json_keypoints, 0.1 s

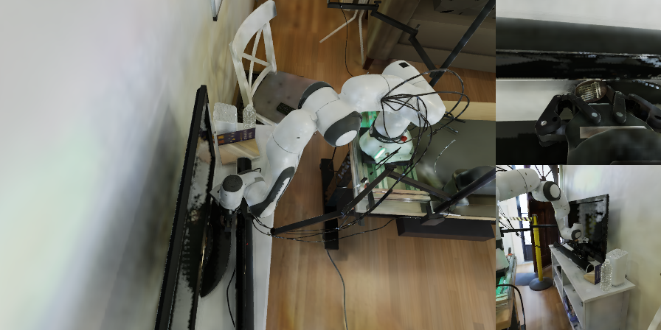R 623 339 17, 12 11 -99, -13 99 9, 72. Camera 500 713 1309, 3 -45 -89, -100 -7 0
{"arm": {"points": [608.2, 325.9, 135.3, 628.6, 293.0, 12.7, 617.0, 384.2, 21.0]}}

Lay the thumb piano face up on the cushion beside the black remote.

{"arm": {"points": [600.0, 317.5, 182.2, 621.6, 302.1, 62.3, 615.4, 353.8, 65.9]}}
